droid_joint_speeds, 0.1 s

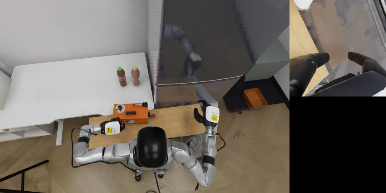R joints 48 -41 -33 -22 -13 -15 -13, 282 -313 221, 77 38 -51, 63 -35 69, 38, tips -19 97 189, -20 148 198, -18 101 111, -37 101 107, -57 105 101. L joints 15 83 -21 8 102 -4 83, 224 192 97, 49 -30 -82, -19 -95 23, 39, tips 10 94 192, 12 149 197, 12 102 112, 31 108 109, 50 113 101. Camera -112 24 1120, 46 -1 -89, -3 -100 -1

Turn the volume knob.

[0.00, 0.00, 0.00, 0.00, 0.00, 0.00, 0.00, 0.56, 0.000, 0.000, 0.000, 0.000, 0.000, 0.000, 0.000, 0.000, 0.000, 0.000, 0.000, 0.000, 0.000, 0.000, 0.000, -0.27, -0.07, -0.40, 0.19, -0.02, 0.18, 0.03, 0.56, 0.000, 0.000, 0.000, 0.000, 0.000, 0.000, 0.000, 0.000, 0.000, 0.000, 0.000, 0.000, 0.000, 0.000, 0.000]
